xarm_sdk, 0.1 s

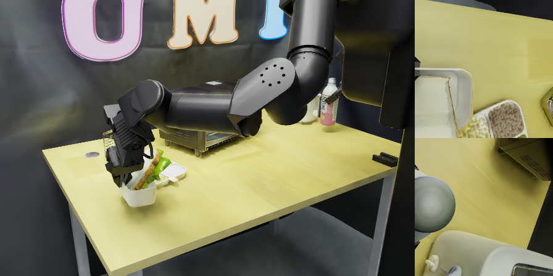R 415 -342 143, 59 40 -70, 57 -82 1, 63. L 257 612 91, 56 -3 -82, -6 -100 0, 2. Camera -618 888 533, 80 -49 -34, -53 -85 0
right.set_servo_cartesian([415.4, -342.2, 142.7, 179.6, -45.3, 34.7])
right.set_gripper_position(502)
left.set_servo_cartesian([256.6, 612.2, 90.8, -179.9, -34.5, -3.5])
left.set_gripper_position(20)

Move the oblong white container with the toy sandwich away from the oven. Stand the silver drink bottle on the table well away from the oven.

right.set_servo_cartesian([391.7, -367.9, 132.8, 180.1, -45.1, 31.4])
right.set_gripper_position(378)
left.set_servo_cartesian([258.5, 670.4, 84.5, -180.2, -34.8, 2.1])
left.set_gripper_position(0)
